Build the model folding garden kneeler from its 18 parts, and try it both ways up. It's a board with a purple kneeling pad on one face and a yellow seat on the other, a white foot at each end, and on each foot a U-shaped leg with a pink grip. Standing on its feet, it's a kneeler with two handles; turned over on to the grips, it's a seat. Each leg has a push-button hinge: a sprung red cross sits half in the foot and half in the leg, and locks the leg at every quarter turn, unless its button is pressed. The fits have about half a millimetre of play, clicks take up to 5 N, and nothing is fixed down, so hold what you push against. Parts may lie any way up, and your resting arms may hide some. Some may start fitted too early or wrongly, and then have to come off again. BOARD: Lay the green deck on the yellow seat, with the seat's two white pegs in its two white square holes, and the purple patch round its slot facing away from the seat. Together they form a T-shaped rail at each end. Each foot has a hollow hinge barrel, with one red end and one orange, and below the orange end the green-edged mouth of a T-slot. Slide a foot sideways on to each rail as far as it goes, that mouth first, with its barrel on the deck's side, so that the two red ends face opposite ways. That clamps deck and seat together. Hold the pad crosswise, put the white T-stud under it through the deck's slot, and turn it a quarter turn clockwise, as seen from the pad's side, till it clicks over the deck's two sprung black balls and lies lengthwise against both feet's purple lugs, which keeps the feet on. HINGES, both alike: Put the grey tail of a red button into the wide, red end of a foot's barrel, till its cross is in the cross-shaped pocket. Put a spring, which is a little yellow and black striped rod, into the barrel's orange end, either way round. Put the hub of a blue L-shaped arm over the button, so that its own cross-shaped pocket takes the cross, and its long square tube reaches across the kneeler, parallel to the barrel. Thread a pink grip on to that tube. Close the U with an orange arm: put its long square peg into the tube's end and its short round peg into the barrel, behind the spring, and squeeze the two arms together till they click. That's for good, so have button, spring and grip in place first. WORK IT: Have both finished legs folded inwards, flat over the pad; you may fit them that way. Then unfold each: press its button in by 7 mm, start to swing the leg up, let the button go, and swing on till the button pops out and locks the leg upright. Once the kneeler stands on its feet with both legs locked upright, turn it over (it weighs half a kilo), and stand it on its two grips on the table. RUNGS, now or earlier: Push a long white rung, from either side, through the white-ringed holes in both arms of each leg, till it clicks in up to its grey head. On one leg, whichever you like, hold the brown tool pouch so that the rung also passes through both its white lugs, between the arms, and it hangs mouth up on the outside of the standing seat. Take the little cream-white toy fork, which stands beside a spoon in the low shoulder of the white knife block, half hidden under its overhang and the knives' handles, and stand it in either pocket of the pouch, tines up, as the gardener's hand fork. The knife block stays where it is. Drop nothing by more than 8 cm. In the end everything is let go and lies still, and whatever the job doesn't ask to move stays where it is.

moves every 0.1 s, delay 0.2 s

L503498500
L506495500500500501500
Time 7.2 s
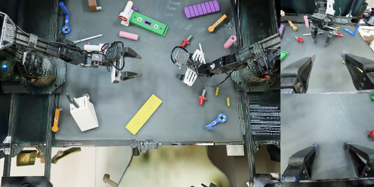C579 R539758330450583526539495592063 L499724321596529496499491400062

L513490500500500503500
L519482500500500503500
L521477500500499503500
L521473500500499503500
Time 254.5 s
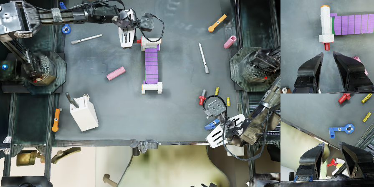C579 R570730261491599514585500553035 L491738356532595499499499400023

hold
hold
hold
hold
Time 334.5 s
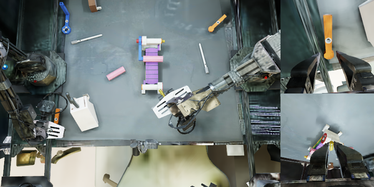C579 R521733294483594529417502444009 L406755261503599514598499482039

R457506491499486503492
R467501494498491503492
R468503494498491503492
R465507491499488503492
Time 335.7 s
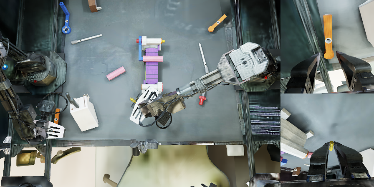C579 R493751290473594520447503415009 L406755261503599514598499482039

R489503494498497504492
R490501496499498504492
R492500496499498503492
R494500496
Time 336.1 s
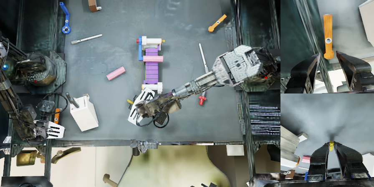C579 R490757289472594518451502413009 L406755261503599514598499482039

R495497497
R495496497
R495496497
R496497497
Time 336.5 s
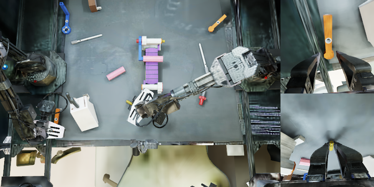C579 R489759289471594518452502413009 L406755261503599514598499482039

R496498497
R497497497
R498498498
R498498498
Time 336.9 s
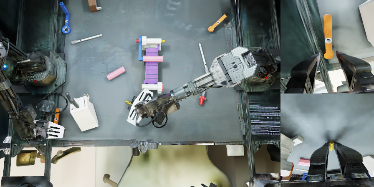C579 R488760289470594517452501412009 L406755261503599514598499482039

R498498498
R498498498
R498498498
R498498498
R498497498
R499498497
R499498498
R499498498499500501514 L501500501
R498497498499500501512
R499497497499500501508 L502500501
R500498497 L502499500
R499497497 L503499500
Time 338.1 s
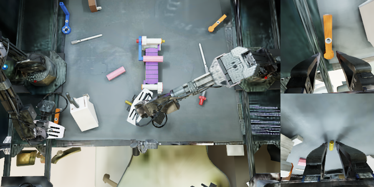C579 R488760289470594517452501412019 L406755261503599514598499482039

R500497497 L502499500
R501493496 L502499500
R503489496 L502499499
R504484495 L501499499500501500461
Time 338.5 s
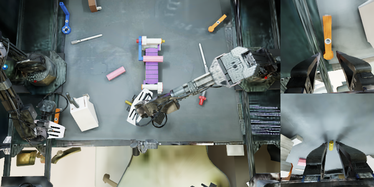C579 R488760289470594517452500412019 L406755261503599515598500482039

R504480495 L501499499500500500461
R504478494 L502498499500500500476
R502475493 L501498498500500500478
R501475492 L499499498500501500478
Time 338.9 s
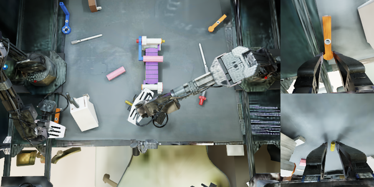C579 R489760290472594518451502413019 L406755262503599515598500482023

R500477492 L499499497499500500478
R500478492 L499499497
R501478491 L500499497
R500477492500498503500 L500499498
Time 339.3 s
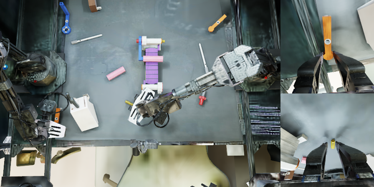C579 R490757289472594518451502413019 L406755262503599516598500482023

R499478492499499503500 L499499498
R499481492499499503500
R498482494499499503500
R497481493499499503500
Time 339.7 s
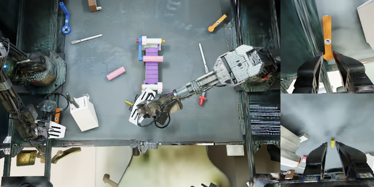C579 R491756289472594518451502413019 L407755262503599515598500482023

R497481493499499503500
R496481493499499504500
R496485494499498503500
R496489495499499503500
R498495497
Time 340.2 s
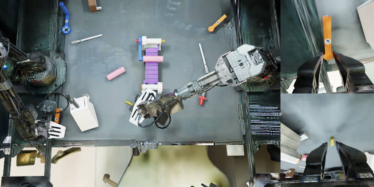C579 R491753288472594518451502413019 L407755261503599515598500482023

R498498499
hold
hold
hold
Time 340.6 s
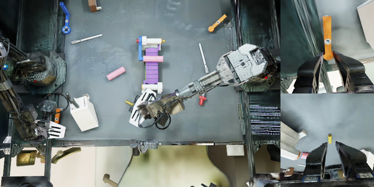C579 R491752287470594517452500412019 L406755261503599515598500482023

hold
R501498502498503500505
R502496503497506500505
R504492507494512500500
R506490511491517500500
R507488514490520500500
R509490517490521499500
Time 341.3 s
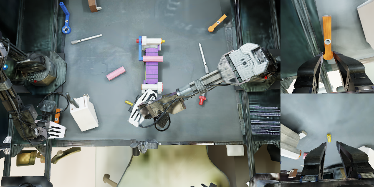C579 R491749286470594514445495417023 L406755261503599515598500482023

R509492517489521499500
R510493516489521499500
R510492516489521499500
R510492516489521499500
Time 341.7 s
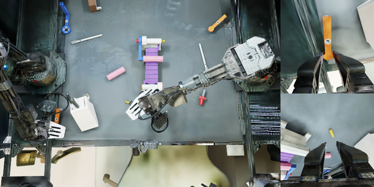C579 R493744289471595509426484434023 L406755261503599515598500482023

R510493516489521499500
R509493516489521499500
R509493515489521499500 L500494500
R509493515489521499500 L500488500
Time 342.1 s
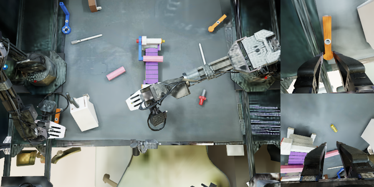C579 R495739292471596503413476458023 L406755261503599515598500482023

R509494514489520499500 L501475500
R509494514490520499500 L502465499501500499490
R507499511493514499500 L502471500
R506500509494512499500 L504470499501500498490
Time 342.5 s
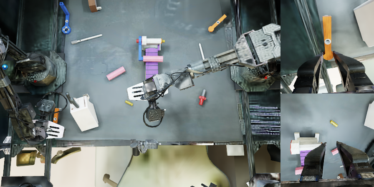C579 R497734296471596498406471483023 L407749261503599515598500483023

R506500510493513499500 L507466499502500497490
R507499511492515499500 L510460499502499496490
R507498512492515499500 L512459500503499495490
R507498511492515499500 L515459500504499495490
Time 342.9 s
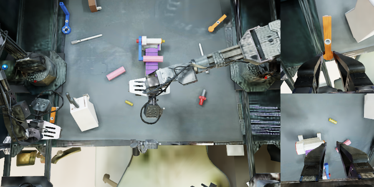C579 R499731297469595495405469500023 L408738261505598518598498483023

R506498511492514499500 L516459500504498495490
R505502509495510498500 L511472500502498496490
R505503509495510498500 L515473501502498496490
R506502509494512498500 L519469502503498495490
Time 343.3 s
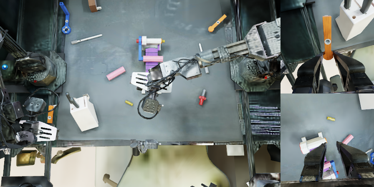C579 R500728299467594492407469518023 L412724261510597522598493483023

R506499511493514499500 L523463503505497494490
R505502509495510499500 L517474502504498496490
R505503510494510498500 L518476503504498496490
R505502509493512498500 L522473504505498495490
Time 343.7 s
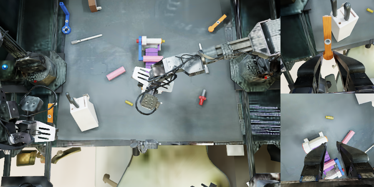C579 R501725301466593490410470531023 L417714262515596525598488485023

R505499511492515499500 L527468505506497494490
R504502509495511499500 L520478504504498496490
R505503509495510498500 L522480505505498496490
R506502509494512498500 L526476506506497494490
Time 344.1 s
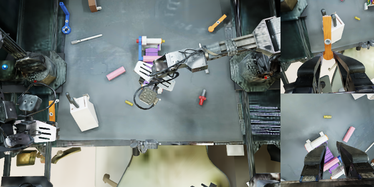C579 R502723302464592488415472545023 L423704263520593530598484487023

R506501511492514499500 L532472509507496493490
R504503509494510499500 L524480506505497495490
R504503509495510499500 L525483508505497495490
R505502508494512498500 L530482510507497494490
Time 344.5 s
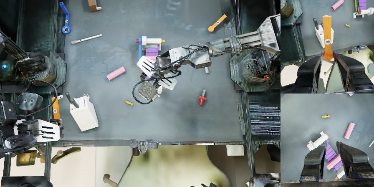C579 R503720304461591486421475557023 L430695265524590536597479489023

R506500510492514498500 L536478513508495493490
R504503509494510498500 L527485509506496495490
R504504509495510498500 L528488511506496495490
R505504509494512498500 L533489513508496494490
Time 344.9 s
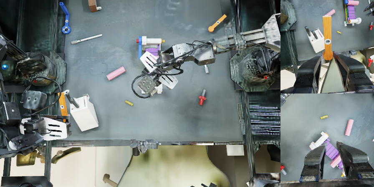C579 R504718305459590485429479568023 L439689268528586543596473491023

R505501510493514499500 L540487517509495493490
R503503509494510499500 L529491513506496495490
R503504508494510499500 L529495514506496495490
R504503509493512498500 L533498516508496494490
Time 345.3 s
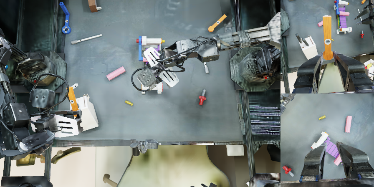C579 R505715307457589485438483577023 L449685272531580551594468493023

R505501510493514498500 L541498520509495493490
R504504509495510498500 L531498516506496495490
R504504509495510499500 L530501516506496495490
R504504509494512499500 L533505518507496495490
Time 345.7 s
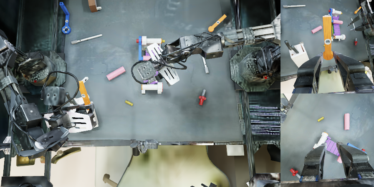C579 R506713308454588484449489585023 L459684278533574559593463494023

R504501510492514499500 L539507522509495494490
R503504509495510498500 L528505518507496496490
R503504509494510498500 L526508519507497496490
R504504508493512498500 L529512520508496496490
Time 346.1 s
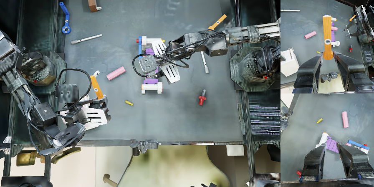C579 R507710310451586484460494591023 L469686283534567566591458496023

R505502510493514499500 L535516524509495495490
R503506509495510498500 L526512521507496496490
R503505509495509498500 L524514520507496496490
R503505510494512498500 L526517521508496496490
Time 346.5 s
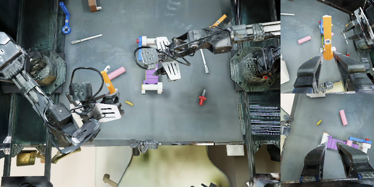C579 R508708311449585485472501596023 L478689289534561572589454497023

R504503511493514498500 L531522524509495496490
R503505508495509499500 L523514521507496497490
R503505509495509498500 L521516521507496497490
R503504510494512498500 L524519521507496497490
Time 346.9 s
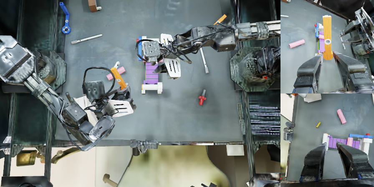C579 R509705313447583485484507598023 L487695294533554577586450498023

R504503511493514498500 L528524523508496497490
R503506510495510498500 L520517520507496498490
R502506510495510498500 L519518520507496498490
R502506510494512498500 L521521521507496497490
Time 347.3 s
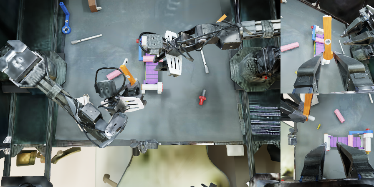C579 R510703315444582486497514599023 L494702300532548582585447498023

R503504511493513498500 L525526523508496496490
R502506509496509498500 L518517520506497498490
R500510508497507498500 L516516518505498498490
R498514507498506498500 L515517515505498498490
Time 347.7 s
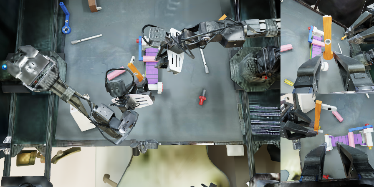C579 R511700316442581488509521597023 L501710305529541586583444499023

R497515507497506498500 L515519515505498498490
R497513506498505498500 L514515516504497498490
R497513506498505498500 L512511514503498498490
R498514506499504497500 L510506510503499498490
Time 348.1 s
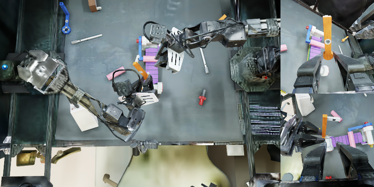C579 R511700317441580489515524596023 L505717309527537589582443498023

R498515506499502497500 L508504508
R497516505500501497500 L507503507
R496517504500501497500 L507501508502499499490
R496519504500501497500 L507501508
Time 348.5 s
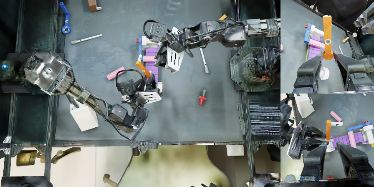C579 R510700317440579489517526595023 L507721311527535590582442498023

R496520504500501497500 L506501507501499498490
R496521504500501496500 L506500507
R496522504500501495500 L506500507502499499490
R496520504500501496500 L505500506
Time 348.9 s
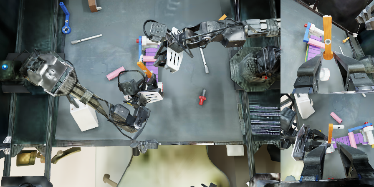C579 R510700317439579489517526595023 L509723312526534590582442498023

R497518504500501496500 L504498506
R497517504500501496500 L503495506
R498517504500501496500 L503494506
R498517504500501496500 L502495506
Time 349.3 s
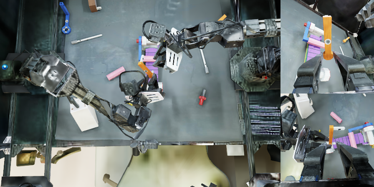C579 R509701317440579490518526595023 L509725312526533591582442498023

R499513504 L502495505
R499509503 L502496505
R500505501 L501496503
R500502500 L501497501
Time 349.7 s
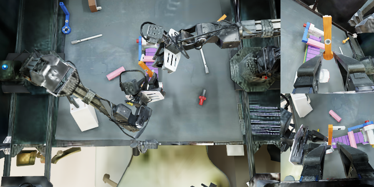C579 R509704318442581490519525595023 L510724313526532591581442498023

L500497500
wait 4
R499502500
R499503500
R498504499
R497505499
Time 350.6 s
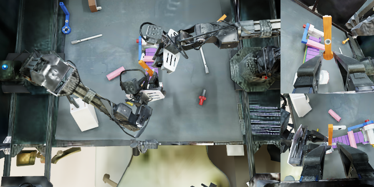C579 R508705318442581490519525595023 L510724314526532591581442498023

R496505498
R498504498
R498503498
R498504498
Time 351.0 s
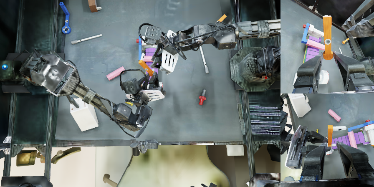C579 R508707318443581490520525595023 L510724314526532591581442498023

R496505497
R497503498
R498503497
R498504497
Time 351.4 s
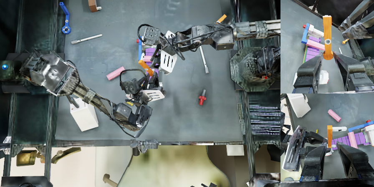C579 R507709318443581490520525595023 L510723314526532591581442498023

R498505496
R498505496
R498505496500500501500
R499503495
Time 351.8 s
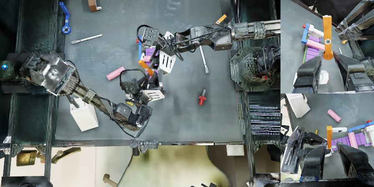C579 R506710319442581491520525595023 L510723314526532591581442498023

R498503495
R498504493
R498503494
R498503493
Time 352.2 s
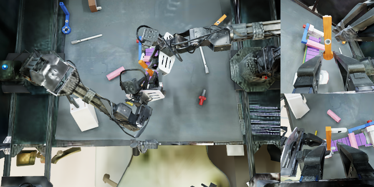C579 R505712319442581491521526594023 L510723314526532591581442498023

R497504494
R497505493
R497504494
R496504494
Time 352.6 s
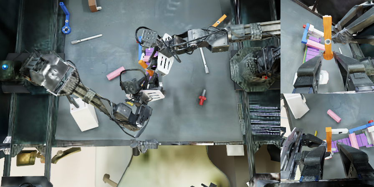C579 R504713318442581491521526594023 L510723314526532591581442498023

R496505495
R497503495
R498501495
R498501495
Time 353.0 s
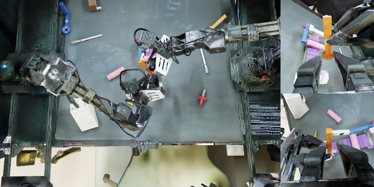C579 R503715318442581491521526594023 L510723314525532591581442498023

R498501495
R499500495
R499499495
R500499495
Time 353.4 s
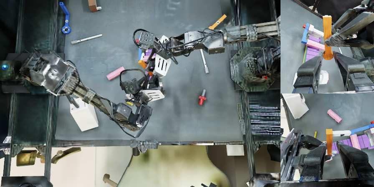C579 R503716318442581491521526594023 L510723314526532591581442498023

R500498495
R500499495
R500498496
R500498497
R499498499
R499498500
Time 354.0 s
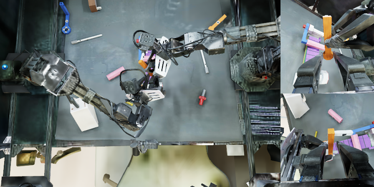C579 R503716317442581491521526594023 L510723314526532591581442498023

R499498500
R499498500
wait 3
R500499500501500501477
R500499500501500501477
R500500500500500500489
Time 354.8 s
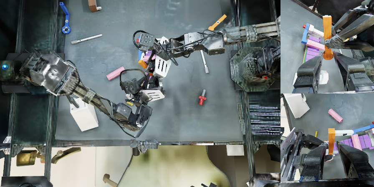C579 R503716317442581491520526595017 L510723314525532591581442498023

R501499500500500500490
R501499501500500500490
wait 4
L500500500500500499514
L500501500500500499511
L500500500500500500509
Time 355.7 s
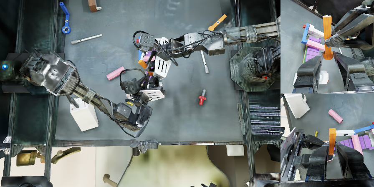C579 R503716317442581491520525595011 L510723314525532591581442498024

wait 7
L498498495
L496496489
L493493480
L490491472
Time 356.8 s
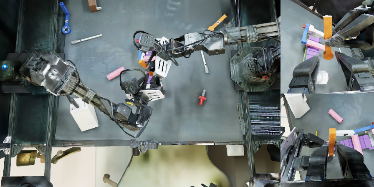C579 R503716316442581491520525595011 L510723314525532591581441498033

L488498482500505504500
L487506496501510508500
L485514513502514512467
L484518524502516513467
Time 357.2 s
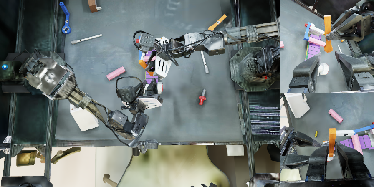C579 R503716316442581491520525595011 L507721306529532590582443495033

L484520528503517514481
L485522531503517515500
L485522532503517515500
L484524532503517515500
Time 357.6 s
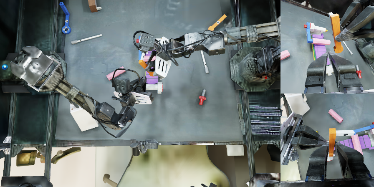C579 R503716316442581491520525595011 L501726312541537583587456476000

R501500501502497499490 L484524531503518515500
R502500502503494498490 L483525531503518515500
R505500504506489495490 L482525532504517515500
R506499507508486494490 L482525532504517515500
